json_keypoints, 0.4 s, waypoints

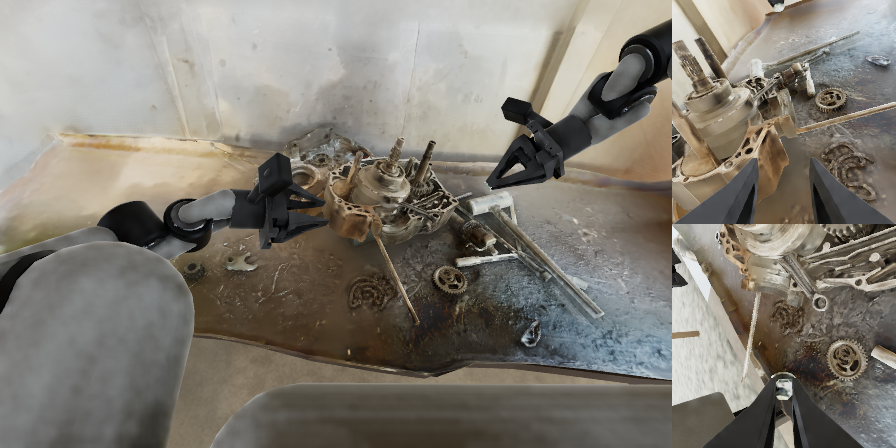R 497 -204 206, -10 75 -65, 37 -58 -73, 10. L 440 86 188, 26 -91 -31, -94 -17 -31, 32. Base. Camera 62 58 550, 70 0 -72, 1 -100 0
{"right": {"points": [509.6, -293.8, 284.3, 491.9, -195.0, 216.9, 503.0, -212.2, 195.3]}, "left": {"points": [408.6, 195.7, 225.2, 416.0, 81.7, 180.3, 464.5, 90.3, 196.3]}, "base": [0.0, 0.0, 0.000]}

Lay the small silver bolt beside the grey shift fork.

{"right": {"points": [501.1, -256.7, 252.7, 479.0, -144.0, 216.6, 486.4, -149.9, 199.0]}, "left": {"points": [408.6, 160.8, 216.6, 415.1, 39.1, 202.2, 461.6, 50.2, 221.3]}}
